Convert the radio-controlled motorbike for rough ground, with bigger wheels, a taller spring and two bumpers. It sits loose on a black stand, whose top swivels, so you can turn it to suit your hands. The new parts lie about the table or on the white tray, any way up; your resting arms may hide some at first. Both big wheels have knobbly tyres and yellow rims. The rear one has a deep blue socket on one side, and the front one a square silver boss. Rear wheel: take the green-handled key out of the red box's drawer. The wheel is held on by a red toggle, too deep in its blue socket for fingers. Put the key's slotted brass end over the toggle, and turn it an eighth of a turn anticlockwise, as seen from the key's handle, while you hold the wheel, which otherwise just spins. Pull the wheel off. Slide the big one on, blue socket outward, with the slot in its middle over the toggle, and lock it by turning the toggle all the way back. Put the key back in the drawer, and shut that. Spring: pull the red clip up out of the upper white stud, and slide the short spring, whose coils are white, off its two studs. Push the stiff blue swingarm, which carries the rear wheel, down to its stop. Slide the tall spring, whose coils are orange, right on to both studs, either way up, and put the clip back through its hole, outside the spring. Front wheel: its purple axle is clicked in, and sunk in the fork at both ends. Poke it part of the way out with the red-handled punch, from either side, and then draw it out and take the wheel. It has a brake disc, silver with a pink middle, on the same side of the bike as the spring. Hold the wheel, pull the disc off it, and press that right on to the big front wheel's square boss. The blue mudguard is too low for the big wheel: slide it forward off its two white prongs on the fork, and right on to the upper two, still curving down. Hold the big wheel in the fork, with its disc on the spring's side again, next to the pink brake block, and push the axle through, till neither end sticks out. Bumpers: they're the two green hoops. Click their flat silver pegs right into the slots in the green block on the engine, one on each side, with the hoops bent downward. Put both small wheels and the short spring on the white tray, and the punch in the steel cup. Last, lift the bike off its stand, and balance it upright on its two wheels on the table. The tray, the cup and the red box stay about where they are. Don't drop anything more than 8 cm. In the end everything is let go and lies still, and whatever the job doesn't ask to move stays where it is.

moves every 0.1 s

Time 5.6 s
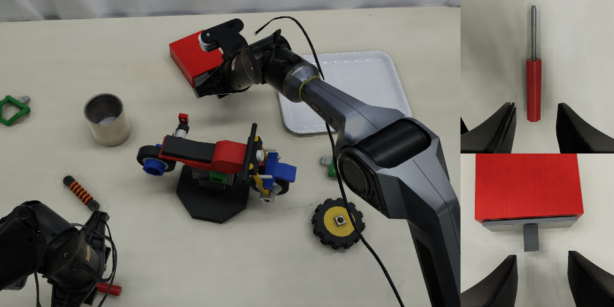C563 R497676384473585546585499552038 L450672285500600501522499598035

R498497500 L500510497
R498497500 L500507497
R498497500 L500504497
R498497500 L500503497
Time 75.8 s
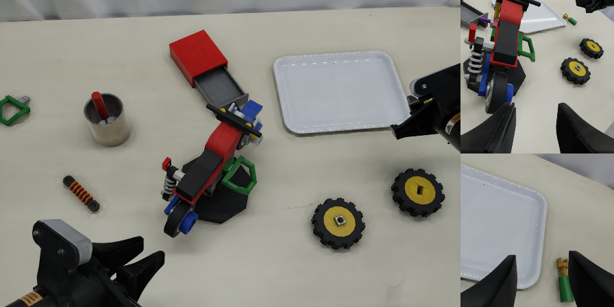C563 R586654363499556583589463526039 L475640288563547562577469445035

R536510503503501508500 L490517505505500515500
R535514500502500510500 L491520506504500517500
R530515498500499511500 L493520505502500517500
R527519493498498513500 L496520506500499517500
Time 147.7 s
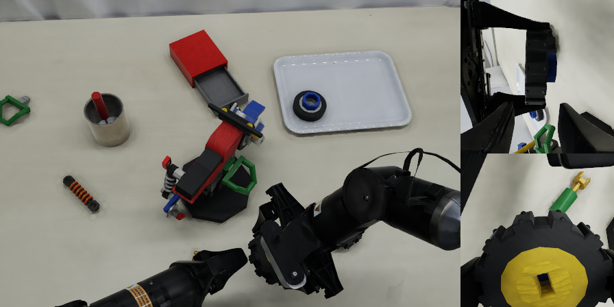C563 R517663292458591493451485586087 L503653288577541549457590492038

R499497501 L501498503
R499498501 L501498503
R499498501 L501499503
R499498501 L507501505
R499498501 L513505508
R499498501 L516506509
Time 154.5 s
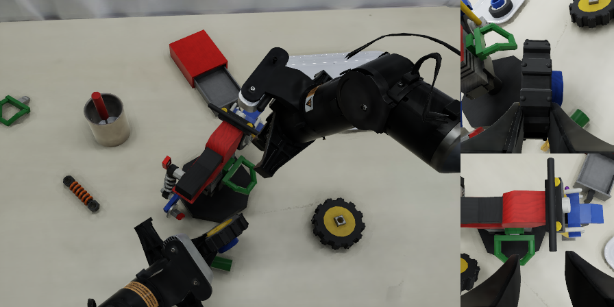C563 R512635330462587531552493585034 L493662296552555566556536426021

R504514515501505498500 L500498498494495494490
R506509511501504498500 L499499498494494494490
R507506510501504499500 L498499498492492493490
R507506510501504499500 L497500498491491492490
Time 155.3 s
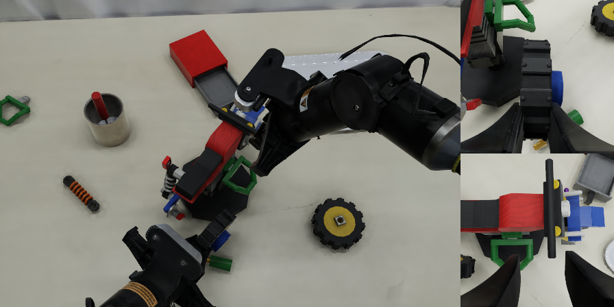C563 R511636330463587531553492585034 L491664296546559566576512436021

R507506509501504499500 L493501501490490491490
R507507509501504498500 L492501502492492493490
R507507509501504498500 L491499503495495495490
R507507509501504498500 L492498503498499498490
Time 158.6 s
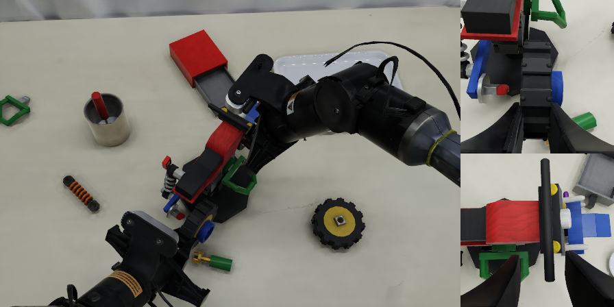C563 R509643334463587532554492584034 L485664299545561566583499444021

R507511507500503498500 L499500498
R507510506500503498500 L499500498
R507510506500503498500 L499499498
R507510506500503498500 L499500498
R508510507500503498500 L499500498
R508510507500503498500 L499500498
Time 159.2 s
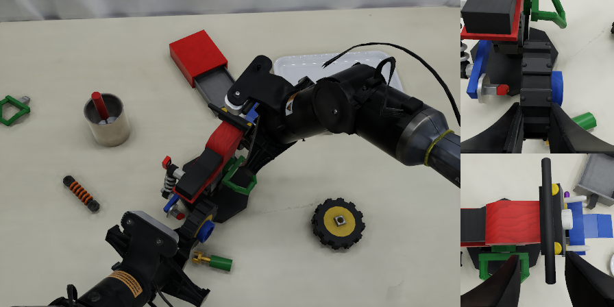C563 R508643334463587532553492584034 L485664299545561566583499444021

R507508506500503499500
R506507505500503499500
R506506505501503499500
R506506505
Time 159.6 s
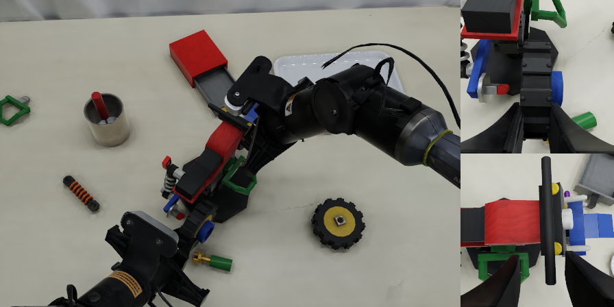C563 R508644334463587532554492584034 L485664299544561566583499444021

R507506505
R507506505
R507506505
R506505505
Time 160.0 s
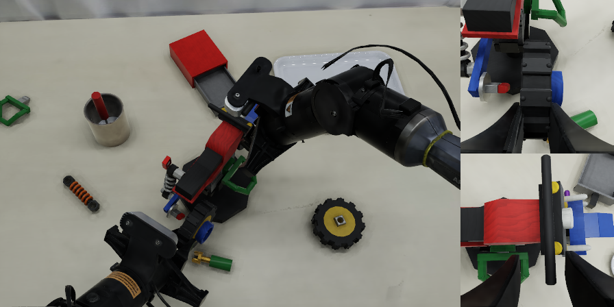C563 R508644334463587532554492584034 L485664299545561566583500444021

R506505505
R506505505
R506505505
R507505505
R508506506
R508506506
R508505506
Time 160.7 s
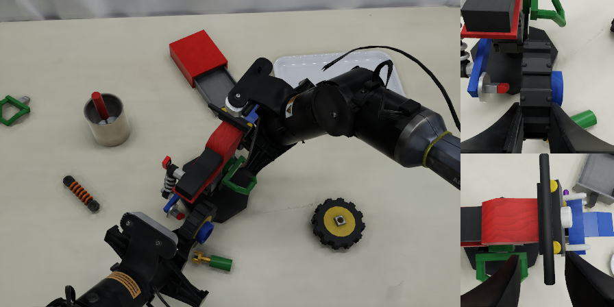C563 R509645335463587532554492584034 L485664299545561565582500443021

R508505505
R507504505
R506504504
R506504504
R506504504
R505504504
R505504504
R505504504
R505503505
R505504504
R505503504
R505503503
R504503503
R504503503
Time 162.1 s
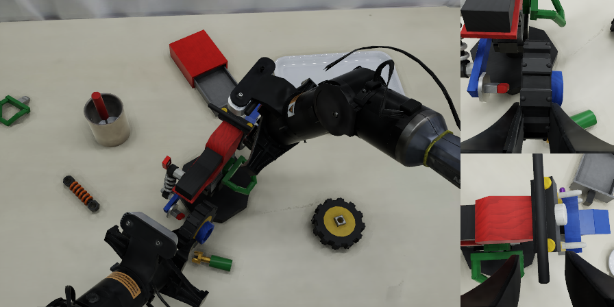C563 R510645335463587533555492583034 L485664299545561565582500443021

R504502503
R504502503
R504503503
R504503503
R504502503
R504503503
R504503503
R504502503500500499466
R504502503500501499466
R504503502500500499481
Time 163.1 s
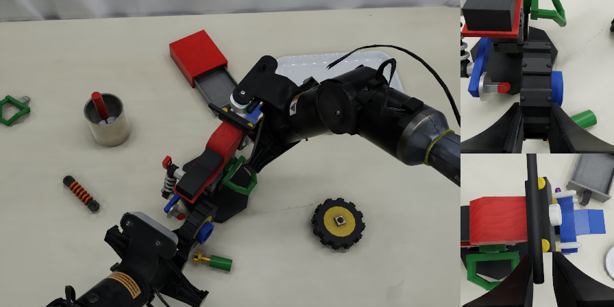C563 R510645336464587533556491583015 L485664299545561565582500443021

R503503501499500499486
R502503501499500499486
R501503500499500499486
R501503500
R501503500
R502503500
R502503500
R501503500
R501503500
R501503500
R501503500
R501503500
R501502500
R501502500
R501502500
R501502500
R501502500 L496500503
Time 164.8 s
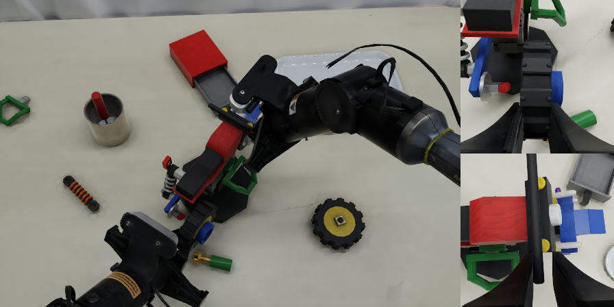C563 R510645336464587533555491583015 L485664299545561565582500443021

R501502500 L493499506
R501502500 L490500508
R501502499 L489500508
R501502499 L489501507
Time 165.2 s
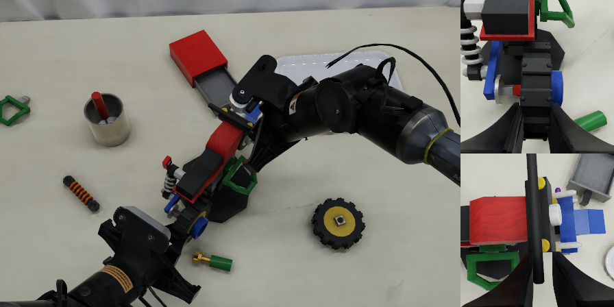C563 R510645336464587533556492583015 L482663301546560565582501442021

R501502499 L491501506
R501502499 L491501506
R501502499 L490501507499497499490
L488501508499496499490
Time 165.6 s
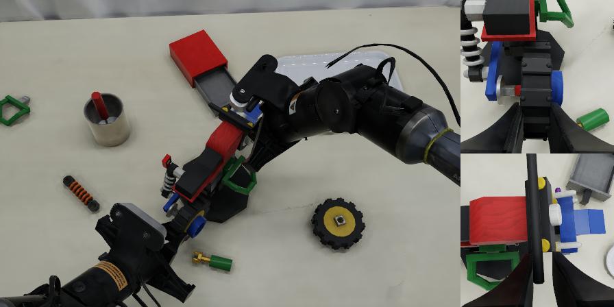C563 R510645336464587533557492582015 L481663301548560564579502439021

L487502509499495499490
L487502509499495499490
L489502509498494499490
L489502508498493499490
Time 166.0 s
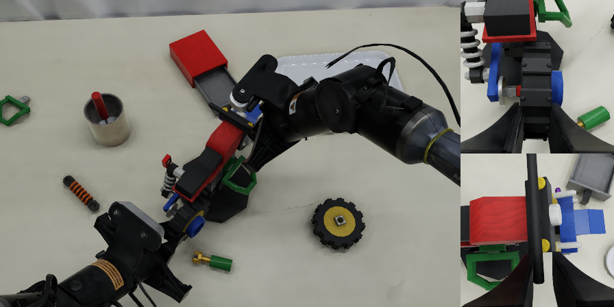C563 R510645336464587533557492582015 L481663302549560563578502437021

L489502508498492499490
L489502509498492499490
L489502508498493499490
L489502508498493499490
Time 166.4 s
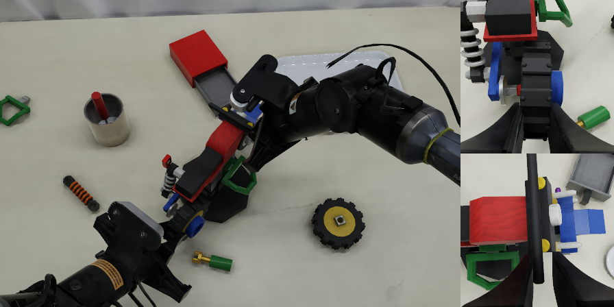C563 R510645336464587533556492582015 L480663302549560563578502437021

L490502509498492499490
L490502508498492499490
L490502508499493499490
L490502509498493498490
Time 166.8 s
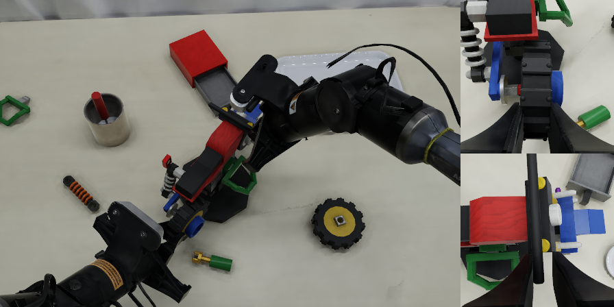C563 R510645336464587533556492582015 L480663301549560563578502437021

L490502509498492498490
L490502508498492499490
L490502509499493499490
L490502509499493499490
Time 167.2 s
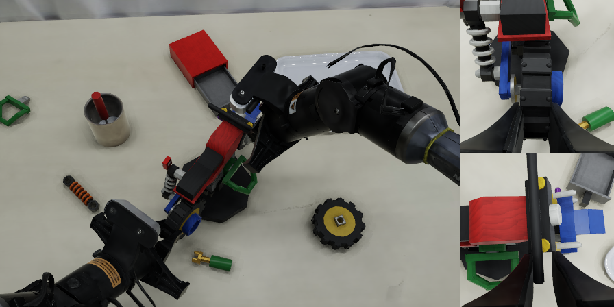C563 R510645336464587533554491584015 L479663303547561564580501440021

L494502506499495499490
L496501504499496499490
L497501504499496499490
R501501499499502500520 L497501504499497499490
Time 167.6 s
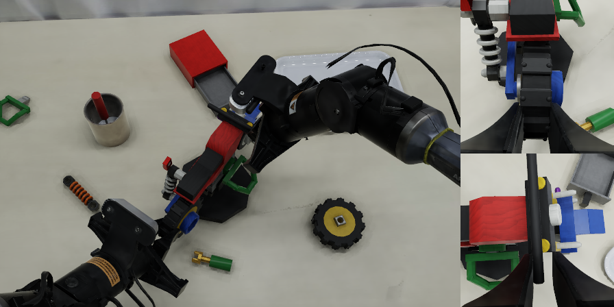C563 R510645336464587533554491584017 L478663303547561564581501441021

R500501499499502500520 L497501504499497499490
R500500500499502500515 L497501503499497499490
R496491504502502503500 L498501503
R495485507504502504500 L498501502
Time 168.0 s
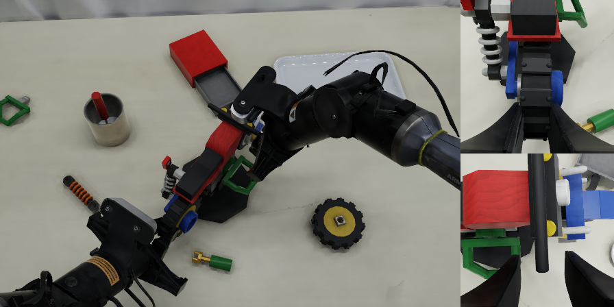C563 R512650334467590529554492584033 L478663303546561565581500442021

R494484507504502504500 L498501502
R493484508504502504500 L498501503
R499470503504502504500 L498501503
R504457498505501505500 L498501502
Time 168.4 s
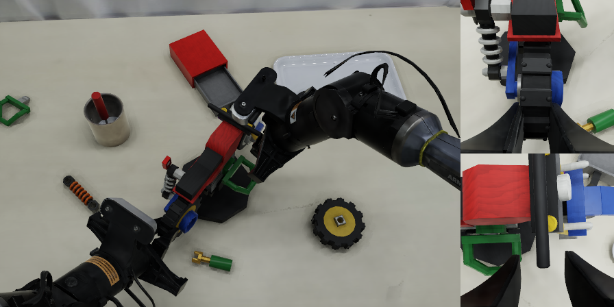C563 R513649333468590528554493584033 L478663303546561565581500442021

R511457498509503504500 L498501502
R516461502514505504500 L498501503
R521481507520506503500 L498501503
R523497511525506503500 L498501502
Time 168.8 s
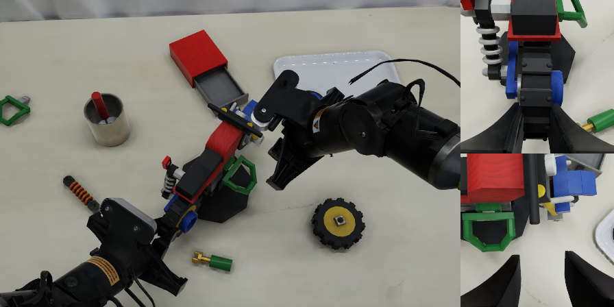C563 R521645330470588538555483582033 L478663303546561565581500442021

R516506510527502506500 L498501502
R507508506527498508500 L498501503
R494507498523493512500 L498501503
R484506492519489514500 L498501502
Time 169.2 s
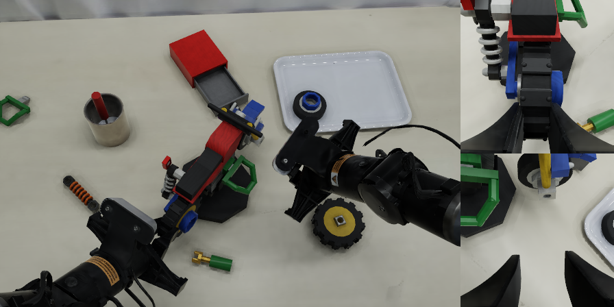C563 R527657327467578553553469579033 L478663303546561565581500442021

R481499493515490513500 L498501502
R478497489511489514500 L498501503
R475498485507488515500 L498501503
R473503478504487516500 L498501502
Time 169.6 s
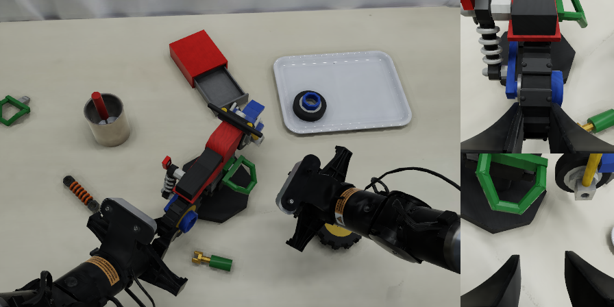C563 R523663320453571552544468584033 L478663303546561565581500442021

R478498486503491513500 L498501502
R478496485501492513500 L498501503
R477497482499491514500 L498501503
R476501476497490515500 L498501502
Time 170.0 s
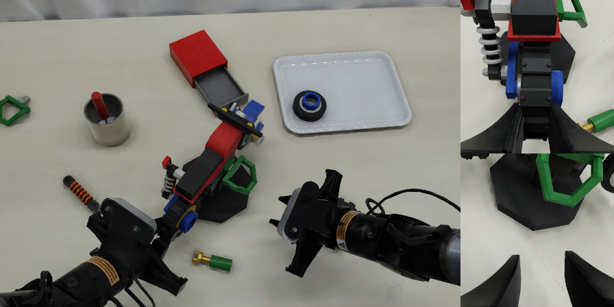C563 R520668311442569544538475589033 L478663303546561565581500442021

R476501471495490515500 L498501502
R476499469493490515500 L498501502
R478497473494491515500 L498501503
R478496476494492514500 L498501503
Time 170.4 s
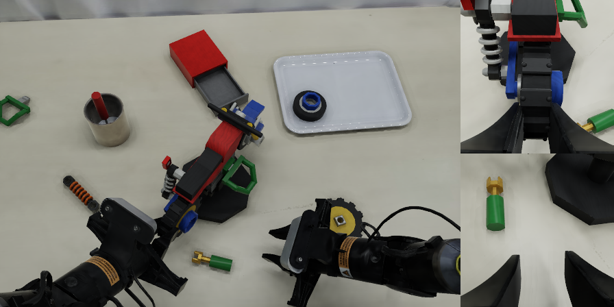C563 R517673298432567529529489595033 L478663303546561565581500442021

R479494481494494513500 L498501502
R480493486495495512500 L499501502
R482491491497497511500 L499501502
R481492499499498509500 L499501502
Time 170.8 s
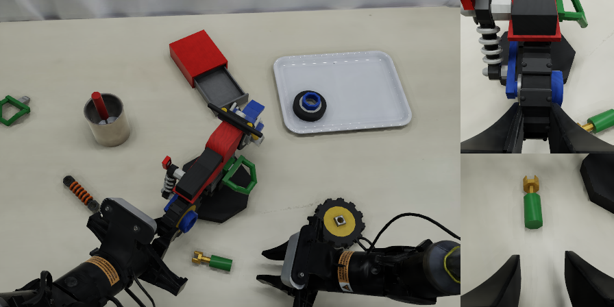C563 R514675291427565519524498597033 L478663303546561565581500442021

R481492505501500508500 L498501502
R481493509502501507500 L498501503
R480491513504501507500 L498501503
R480490515504501507500 L499501502
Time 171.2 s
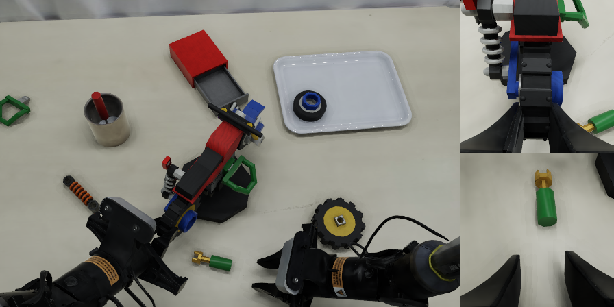C563 R513678289427566516523502597033 L478663303546561565582500442021

R479489516505501507500 L499501502
R478489516505501507500 L499501502
R481488516505501507500 L499501502
R483486516505502508500 L499501502
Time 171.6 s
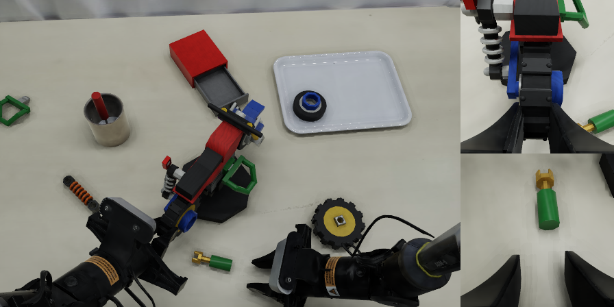C563 R511679289427566516523502597033 L478663303546561565582500442021

R485484515505502508500 L499501502
R485484514505501507500 L499501502
R486485514505501507500
R486485514504501507500
R486485514505501507500
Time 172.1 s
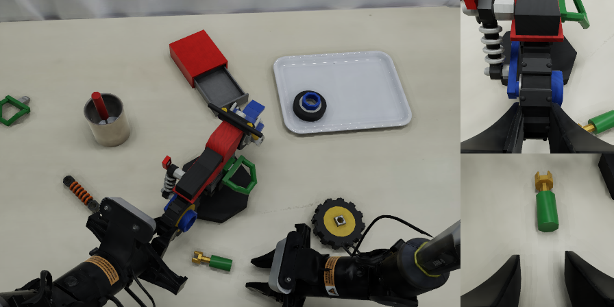C563 R510679289426565517523502597033 L478663304546561565582500443021

R486485514504501507500
R486484514504501507500
R486484514504501507500
R486484514505501507500
R486485514505501507500
R486484514505501507500
R486484514504501507500
R500500500500500500500
hold
R498498501
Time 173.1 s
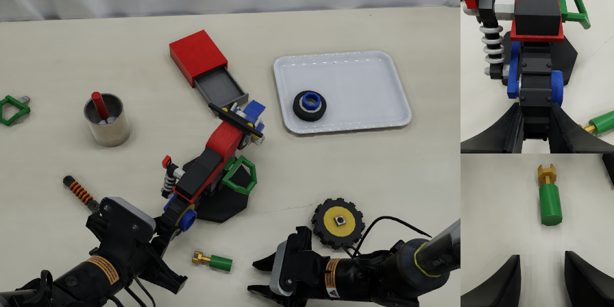C563 R512681288427567515523503597033 L478663304546560565582500443021

R495495505
R493492508503500503500
R492492509503500504500
R492492509503500504500
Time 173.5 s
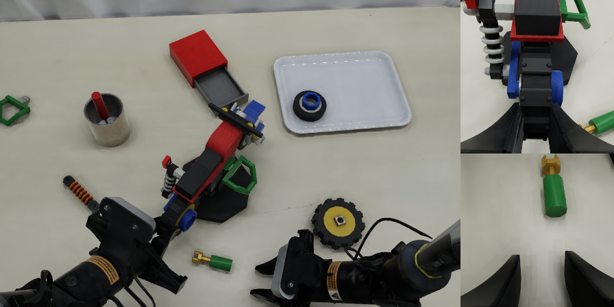C563 R513681287428568514522503597033 L478663304546560565582500443021

R491491509503501504500
R491490510503501504500
R491490510503501504500
R481478522507502509500
R470466533511503514500
R471467531510503514500
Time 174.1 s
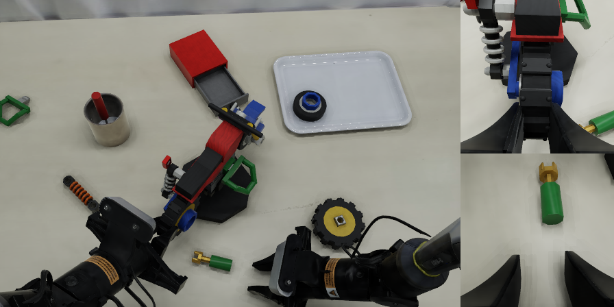C563 R510680289427566516522501597033 L478663304546560565582500443021

R476471525508502512500
R483477518506502509500
R485480516506502508500
R486481516505502508500
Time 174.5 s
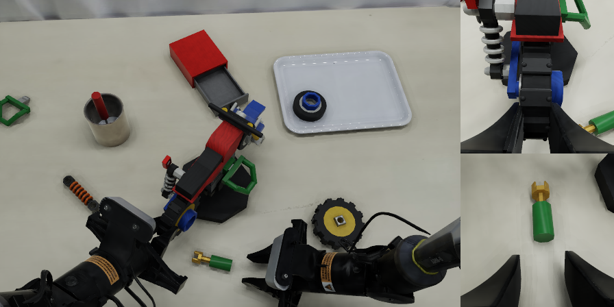C563 R509678291425564517523500597033 L478663304546560565582500443021

R486481515505502508500
R486481515505502508500
R486481515505502508500
R486481515505502508500
R486481515505501508500
R488484512504501507500
